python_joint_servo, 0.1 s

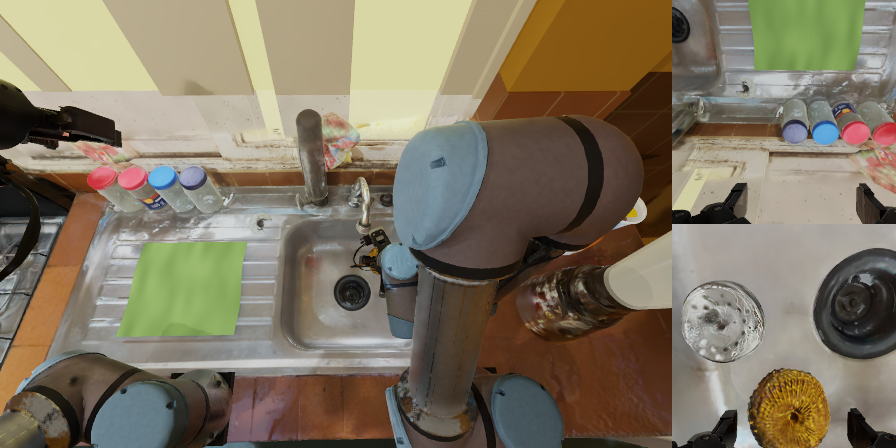R joints 95 -55 152 -204 -94 14, 354 -154 -88, 29 -5 -95, 16 99 0, 88. L joints 73 -126 112 -103 -82 -15, 379 359 434, 48 0 -87, 0 100 0, 87. Camera 69 -1 770, 44 -1 -90, -2 -100 0
right.servo_j([1.658, -0.957, 2.657, -3.556, -1.637, 0.250])
right.gripper.move(0.088)
left.servo_j([1.273, -2.191, 1.948, -1.805, -1.432, -0.254])
left.gripper.move(0.087)

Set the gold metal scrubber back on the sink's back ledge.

right.servo_j([1.657, -0.946, 2.654, -3.568, -1.637, 0.248])
